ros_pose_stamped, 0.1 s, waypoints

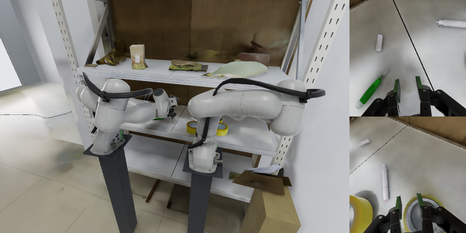R 404 -336 77, 46 57 -68, 70 -70 -11, 35. L 333 -15 57, 59 -7 -80, -31 -94 -15, 36. Camera -785 -302 681, 86 19 -47, 22 -98 0
right_pose: {position: {x: 0.4040, y: -0.3358, z: 0.0771}, orientation: {x: -0.856, y: -0.330, z: -0.344, w: 0.198}}
right_gripper: {position: 0.0355}
left_pose: {position: {x: 0.3328, y: -0.0154, z: 0.0569}, orientation: {x: -0.933, y: 0.174, z: -0.313, w: 0.022}}
left_gripper: {position: 0.0361}

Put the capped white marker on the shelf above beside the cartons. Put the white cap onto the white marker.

right_pose: {position: {x: 0.4136, y: -0.2875, z: 0.0671}, orientation: {x: -0.857, y: -0.331, z: -0.344, w: 0.194}}
right_gripper: {position: 0.0362}
left_pose: {position: {x: 0.3815, y: -0.0043, z: 0.0469}, orientation: {x: -0.933, y: 0.176, z: -0.314, w: 0.018}}
left_gripper: {position: 0.0357}
